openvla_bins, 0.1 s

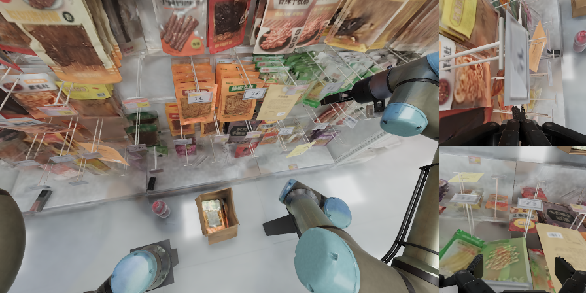R 430 -175 674, -21 -1 98, -96 20 -20, 87. L -744 -75 519, 5 7 100, 12 99 -8, 1. Camera 1314, 9 -49 -87

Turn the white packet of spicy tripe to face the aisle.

128 128 128 128 128 128 255 129 126 123 124 129 127 0
